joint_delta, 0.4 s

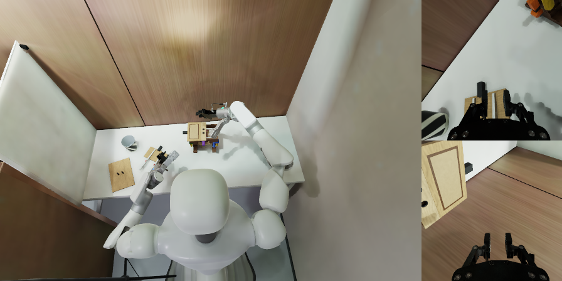R joints 101 21 -109 -48 -10 -46 10, 654 1 295, 38 79 -49, -8 55 83, 22. L joints -6 39 21 -116 9 47 -17, 521 227 98, 85 -12 -51, -46 -65 -61, 22. Camera -136 -29 1298, 52 -2 -85, -7 -100 -3

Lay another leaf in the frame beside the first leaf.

R500500500500500500500501 L520532387556388478410501
